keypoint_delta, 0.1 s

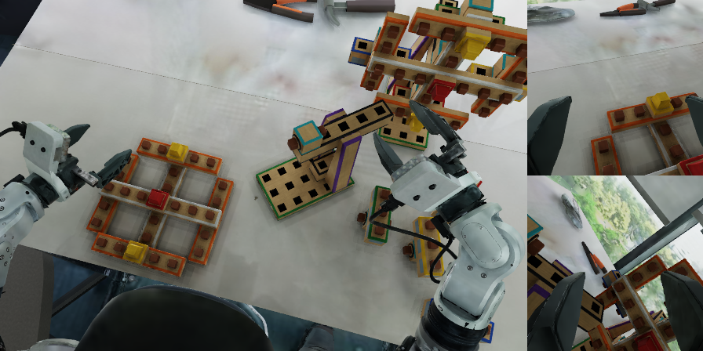R 167 422 242, -47 4 88, 58 -74 34, 56. L -249 541 280, 51 31 80, 85 -1 -53, 82. Camera 687, 0 92 38, 100 0 0

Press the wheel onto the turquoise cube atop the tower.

R498507493488485496513502505 L498500500503504497495504501
